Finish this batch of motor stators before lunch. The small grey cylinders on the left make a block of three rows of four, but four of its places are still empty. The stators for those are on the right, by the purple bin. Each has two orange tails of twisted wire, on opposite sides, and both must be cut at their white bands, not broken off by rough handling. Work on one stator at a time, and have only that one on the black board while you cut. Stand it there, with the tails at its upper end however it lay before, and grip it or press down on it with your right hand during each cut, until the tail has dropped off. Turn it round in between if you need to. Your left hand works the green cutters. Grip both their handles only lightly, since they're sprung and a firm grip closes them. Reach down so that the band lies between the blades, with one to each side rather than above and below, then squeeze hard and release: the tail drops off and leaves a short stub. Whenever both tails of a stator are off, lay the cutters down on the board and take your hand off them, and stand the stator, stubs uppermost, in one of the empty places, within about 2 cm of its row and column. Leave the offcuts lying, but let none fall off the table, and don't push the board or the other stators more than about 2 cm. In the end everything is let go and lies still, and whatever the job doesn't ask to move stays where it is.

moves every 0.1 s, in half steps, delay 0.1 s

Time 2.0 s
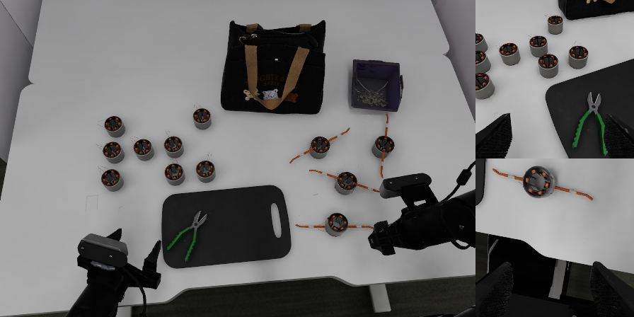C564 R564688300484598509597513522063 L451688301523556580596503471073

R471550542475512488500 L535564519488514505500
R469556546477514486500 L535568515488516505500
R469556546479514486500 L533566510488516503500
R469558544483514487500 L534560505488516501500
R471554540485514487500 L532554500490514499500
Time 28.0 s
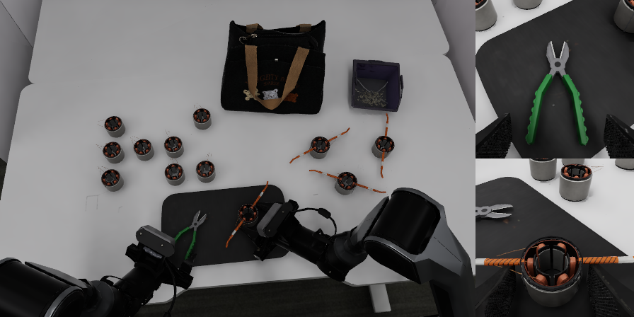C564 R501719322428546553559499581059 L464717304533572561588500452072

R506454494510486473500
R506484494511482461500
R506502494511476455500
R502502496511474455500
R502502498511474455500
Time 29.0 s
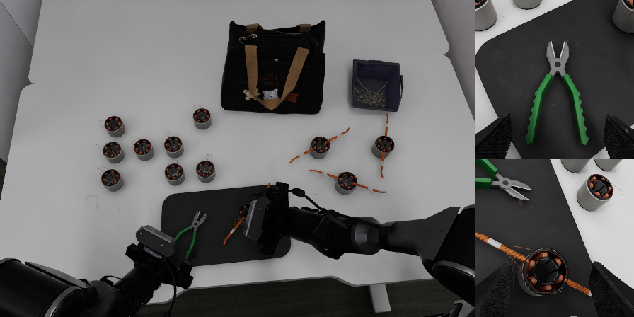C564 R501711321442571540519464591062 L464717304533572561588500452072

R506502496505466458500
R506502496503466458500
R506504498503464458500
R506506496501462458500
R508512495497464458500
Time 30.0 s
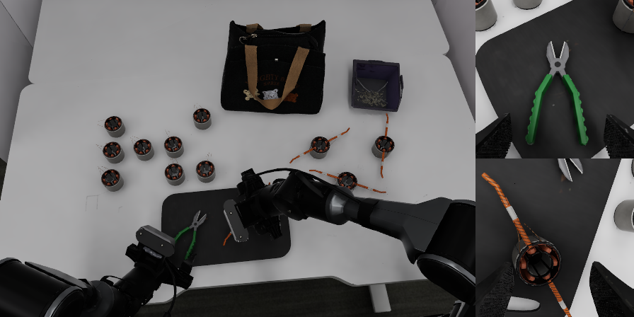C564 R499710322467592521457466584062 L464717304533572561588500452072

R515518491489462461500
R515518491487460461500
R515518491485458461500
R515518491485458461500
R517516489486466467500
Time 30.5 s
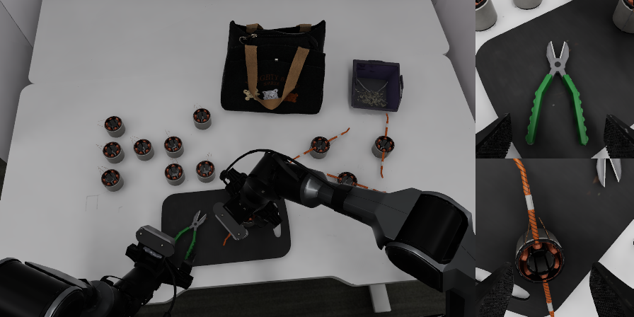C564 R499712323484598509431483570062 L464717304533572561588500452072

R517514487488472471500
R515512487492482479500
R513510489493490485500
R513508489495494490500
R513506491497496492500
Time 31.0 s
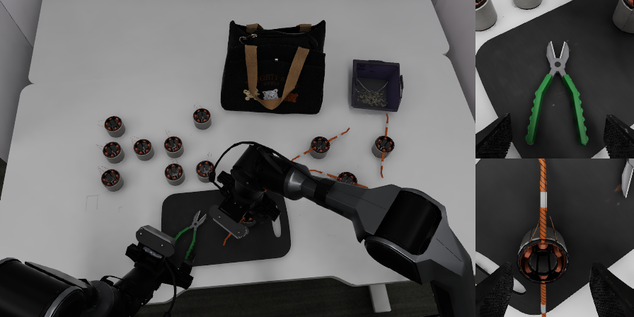C564 R499713323494600503420494560062 L464717304533572561588500452072

R513506491497498492500
R513506491497498492500
R511506493496498494500
R506504494
hold
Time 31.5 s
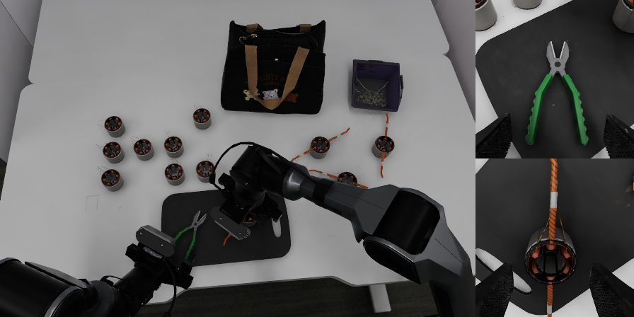C564 R500714322497600501420497559062 L464717304533572561588500452072

hold
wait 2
R500512500 L500508502498500500500
R498522500500502500500 L500516502496500502500
R498528502 L502518504
R498528502502504500500 L503514508
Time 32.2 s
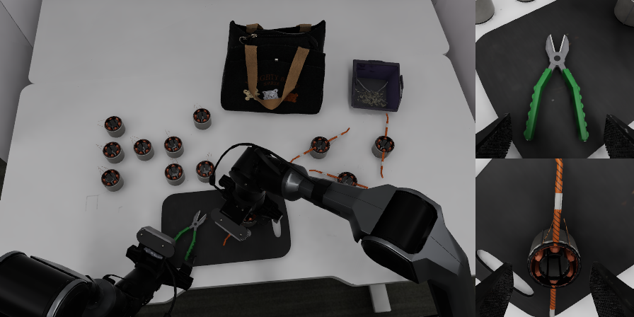C564 R501716321499600500419499559062 L464719303533574559588500452072

R498524502 L503508512502502500500
R500522500 L503506514
R500522500 L505508512502502500500
R498522500 L505508512
R498518500 L505504512
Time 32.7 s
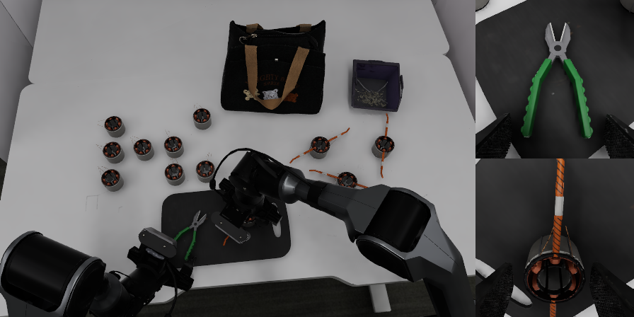C564 R501720321499600501419499559062 L464723303532575557587500451072

R500510500 L505498512
R500506500 L503498512
R500504500 L503498510
R500504500 L503498510
R500504500 L505498508
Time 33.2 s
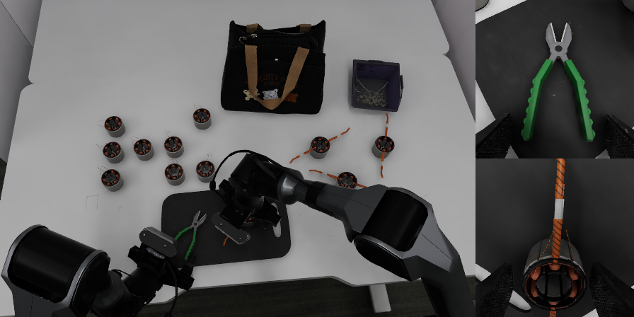C564 R501721321499600501420499559062 L464723303532575558587500452072

L504498506
R500502502500504500460 L504498504500500500474
R500500502500502500460 L502498502500500500474
R500500500500502500460 L500500500498500500486
R500500500500502500460
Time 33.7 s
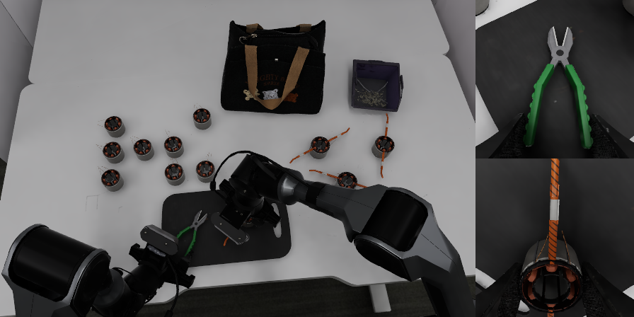C564 R501721322498600501420498560046 L464723304533574559587500451050

R500500500500502500460
R500500500500500500460
hold
hold
hold
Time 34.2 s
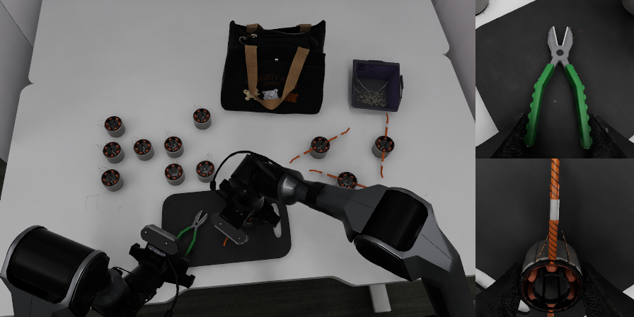C564 R501721322498600501421498561046 L465723304533575558587500451049

hold
L502484498
L504468498
L514446495498506502500
L527432492498510502500
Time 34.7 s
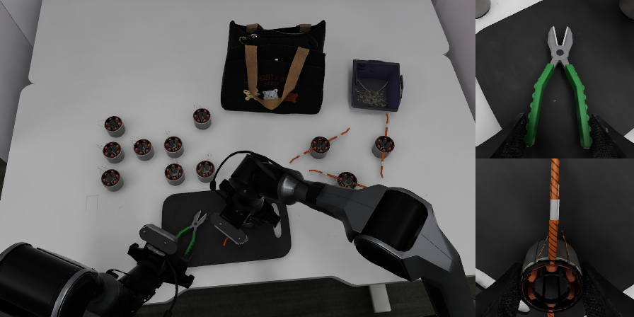C564 R501721322498600501421498561046 L465720304532575557587500451049

L535430487490512505500
L539434485485514507500
L539442483475512512500
L540448481471510516500
L538456481464510521500
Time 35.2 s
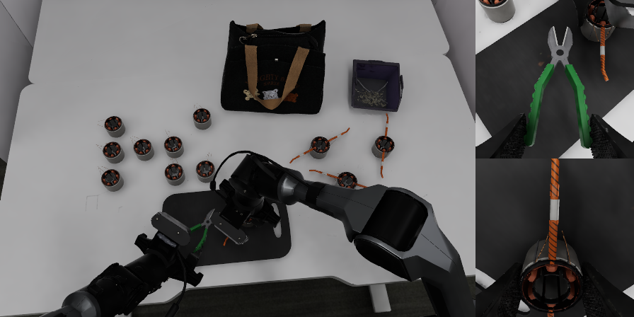C564 R501721322498600501421498561046 L472706302533582547582500443049

L534462480462508525500
L531468482460506529500
L530480480458504531500
L523490482464502527500
L519496483472502522500
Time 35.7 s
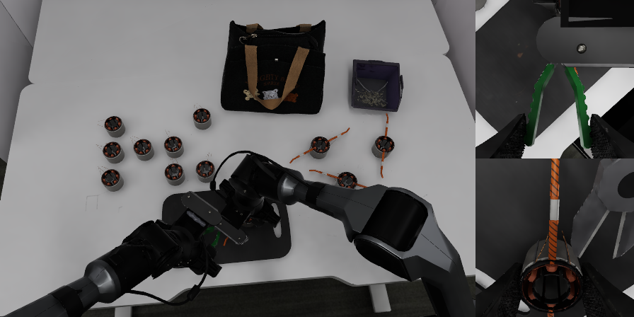C564 R501721322498600501421498561046 L479699299515597520578501437049

L513500487483500513500
L511502491490500505500
L508504495
L508504497
L510502499
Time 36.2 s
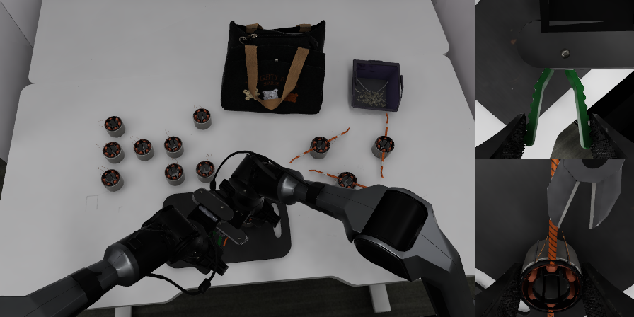C564 R501721322498600501421498561046 L479698298509599514578502437049

L510502499
L508502499
L506502498
hold
hold
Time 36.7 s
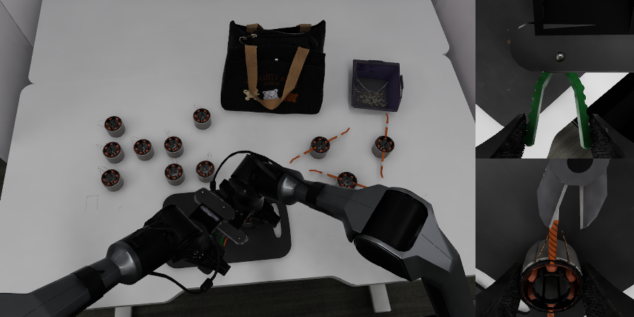C564 R501721322498600501421498561046 L480699297509599512578500438049

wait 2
L502508500
L504516500
L506520500
L504522498
L500522498
L498524498
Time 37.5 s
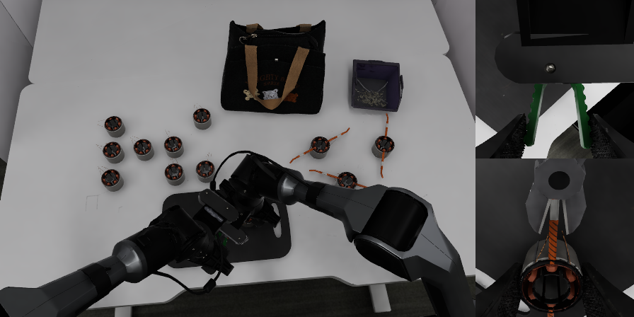C564 R501721322498600501421498561046 L482701298510599512577500437049

L498522498
L498518498
L496512498
L494508498
L494506498
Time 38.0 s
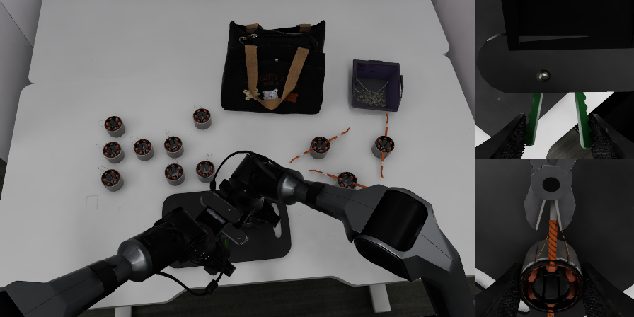C564 R501721322498600501421498561046 L482703298511599512578500437049

L494506498
L494506498
L494506498500500502460
L496504498502500500460
L498502500502500500465
L500500500502502500480
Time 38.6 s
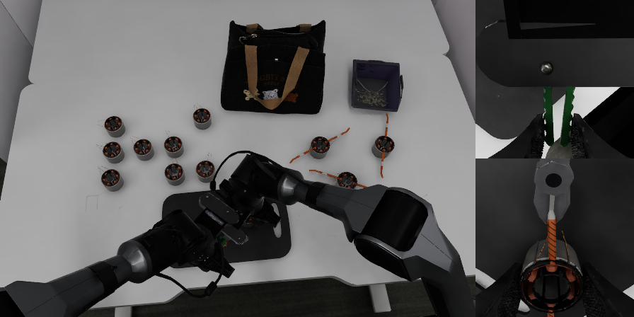C564 R501721322498600501421498561046 L482704297510599512578500438021

L500498500500500500480
L500498500500502500480
hold
hold
hold
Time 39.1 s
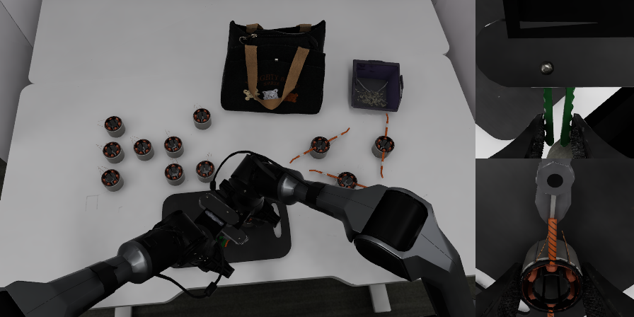C564 R501721322498600501421498561046 L482705297510599513578500438021

hold
R500484500 L498494498500500500527
R500468500 L494490494500500500527
R500470500 L491476489500500500519
R498472502 L487464489
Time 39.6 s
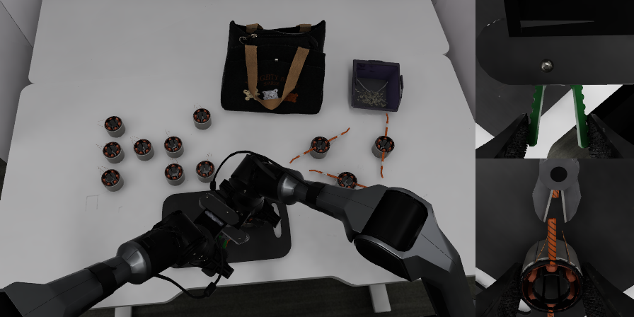C564 R501721321499600501421499561046 L481704297510599513578500437047

R494472506 L489470491
R492472505 L492470495
R492472505 L498470500
R492472505 L502474502
R492476505502546504490 L502482500
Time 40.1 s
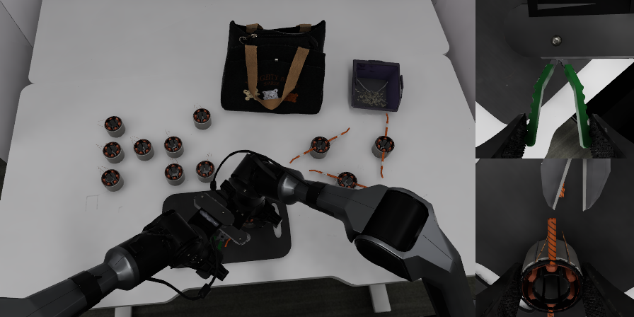C564 R501720321500600500421500561046 L479699296509599513577501436048

R494484504500590504490 L502488500
R498492502498624504490 L502492500
R500496500498636504490 L504492502
R500498500498638504490 L504492502
R500498500498638504490 L504492502
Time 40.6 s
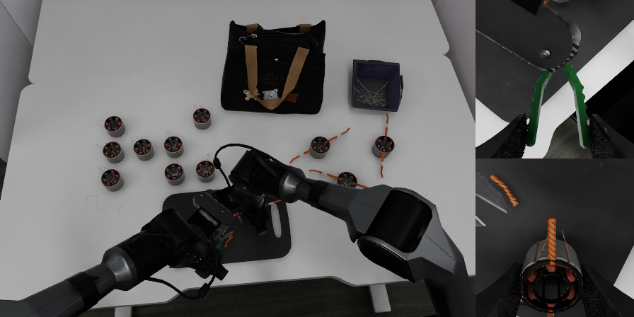C564 R500718322499600501476498597046 L479698296509599513577501436048

R500500498498638502490 L502494500
R502500498496638502490
R502500498496638502490
R500500500498638504490
R498500500498640504490
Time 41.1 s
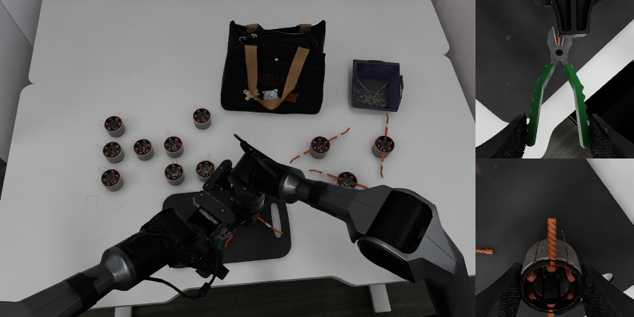C564 R501718322500600501567499574046 L480697295510599513577501437048

R498500500498640504490
R498500498496638504490
R498500498496638504490
R498500498496638504490
R498500498496640504490
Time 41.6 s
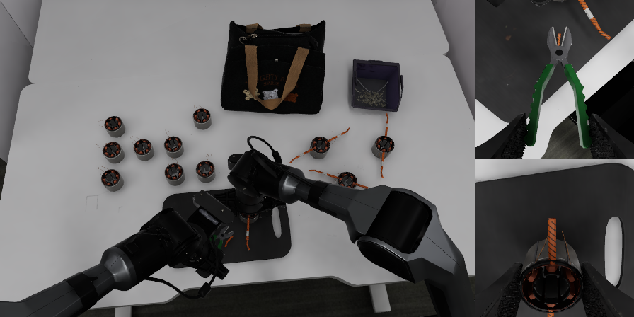C564 R502717323500600501597500477046 L480697295510599513577501437048

R498502496496596502490
R498504496498550502490
R498504496498516500490
R498504496
R498512496
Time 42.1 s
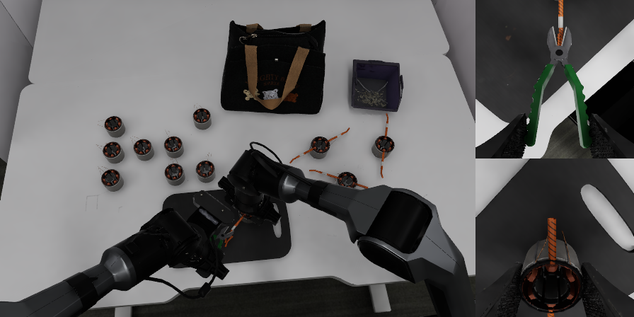C564 R502717322500600501580501440046 L480697295510599513577501437048

R498518496
R498524496
R498528496
R500532496
R500532494
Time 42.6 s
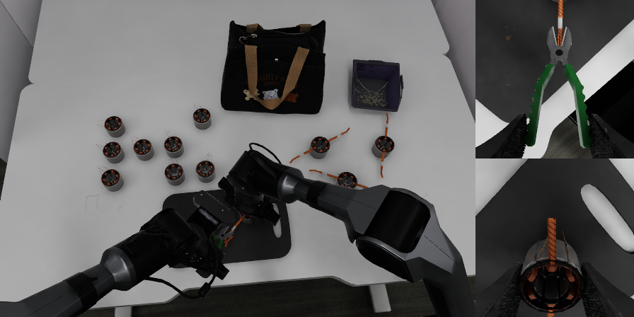C564 R502718322500600501580500440046 L480697295510599513577501437048

R500526494
R500520494
R502516494
R502516494
R502514494
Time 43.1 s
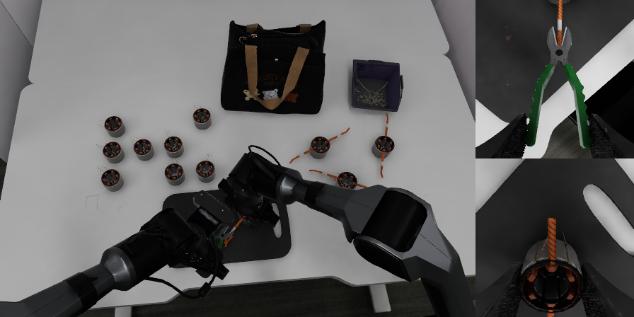C564 R502720322500600501580500439046 L480697295510599513577501437048

R500512496
R500508498
R500504498
R500504498
R500504498
R500504498
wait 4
L504508504
L508514507
L511522509
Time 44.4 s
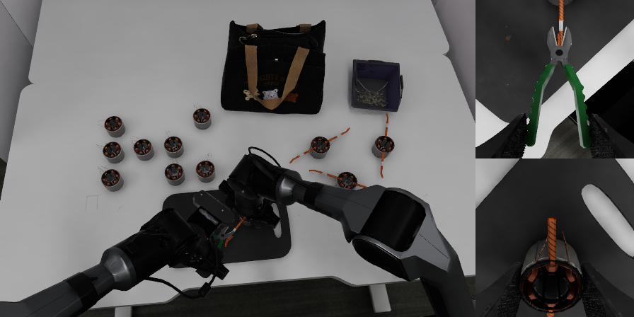C564 R502721322501600501580500439046 L480697296510599513577501437048

L513526509
L511528509
L509526509
L506524506
L504524504
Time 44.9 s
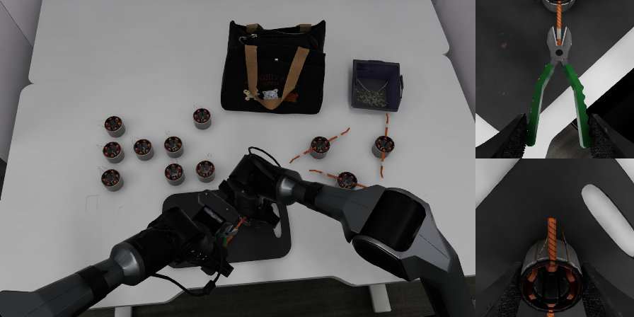C564 R502721322501600501580500439046 L482700297511599513577500437048

L502526502
L500528502
L498524500
L496518498
L496514498
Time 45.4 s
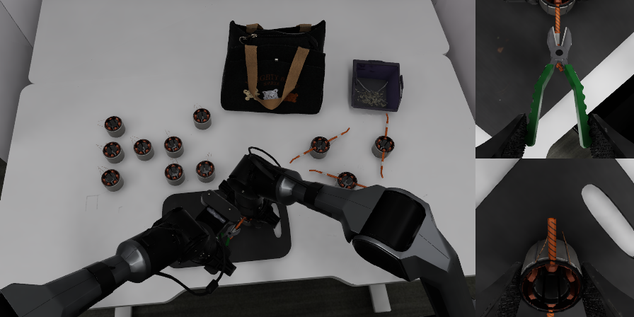C564 R502721322501600501580500439046 L483702298511598513577500437048

L494514498
L494514498
L496514498
L496512498498500502460
L498506500500500502460
L498502500500500500466
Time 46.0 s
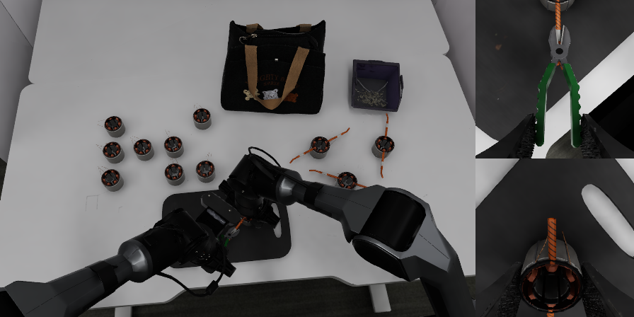C564 R502721322501600501580500439046 L483704298510599512578500437030

L500502500500500500476
L500502502500500500476
L500500500500500500476
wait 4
L500500500500500500522
L500500500500500500522
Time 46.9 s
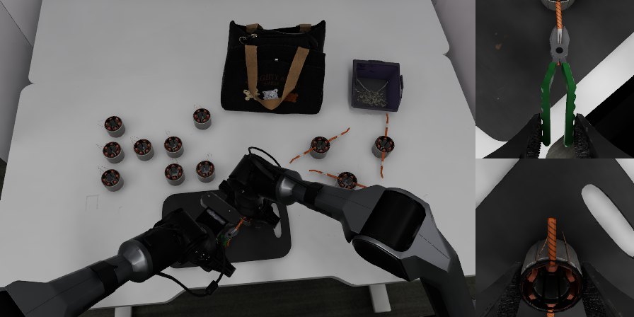C564 R502721322501600501580500439046 L482704298510599512578500437027

L500500500500500500516
hold
hold
hold
hold
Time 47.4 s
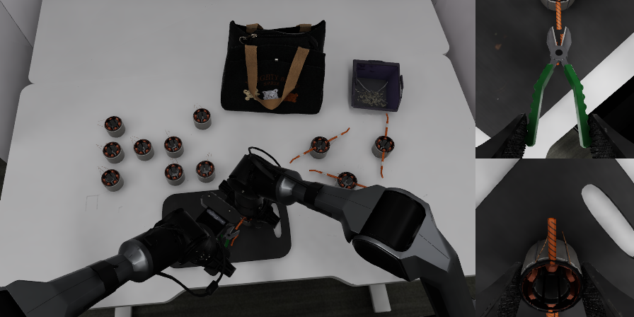C564 R502721322501600501580500439046 L483704298510599512578500437048

L498484498
L496468496
L496470496
L498474500
L502482500
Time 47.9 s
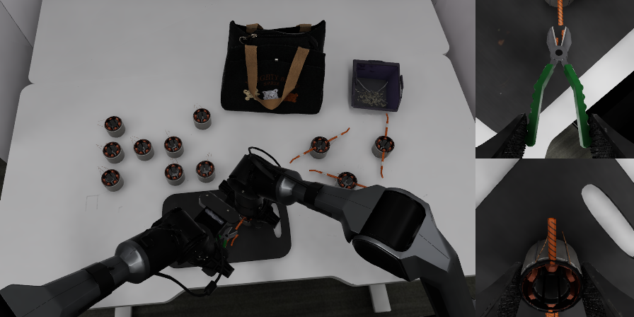C564 R502721322501600501580500439046 L481702297509599511578500437048

L504486502
L504486502
L506486502
L504490502
L504494502
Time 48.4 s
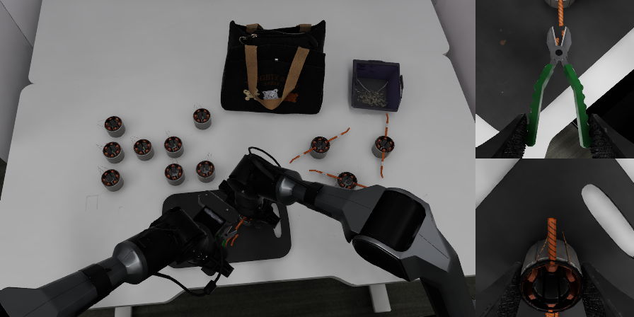C564 R502721322501600501580500439046 L482701297510599512578500437048

hold
hold
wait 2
L496494496
L493490491
R500502500500500500518 L491482491504500496500
